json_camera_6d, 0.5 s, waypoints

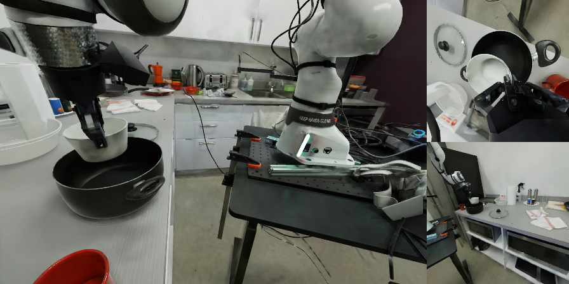R -240 -1 360, -15 75 65, 51 62 -59, 7. Camera 360, 7 -89 -45
{"arm": {"position": [-0.240, -0.001, 0.360], "rotation": [0.845, -0.242, 0.478, 0.513, 0.622, -0.592], "gripper": 0.007}}

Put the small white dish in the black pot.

{"arm": {"position": [-0.223, -0.023, 0.378], "rotation": [0.899, -0.139, 0.415, 0.398, 0.653, -0.645], "gripper": 0.000}}
